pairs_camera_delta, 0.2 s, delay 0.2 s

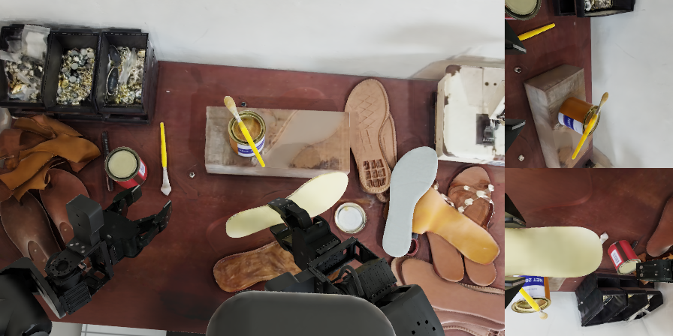R 45 87 954, -57 -42 70, -8 -82 -56, 50. L -181 58 966, 51 -59 63, 86 38 -35, 65. Camera 1114, 0 -24 -97

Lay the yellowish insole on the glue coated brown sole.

R: position x=-12 y=+65 z=+48 rotation rx=-27.9 ry=+8.8 rz=+6.8 grip=-41 | L: position x=-69 y=-36 z=+44 rotation rx=-11.0 ry=-18.5 rz=-8.3 grip=+1
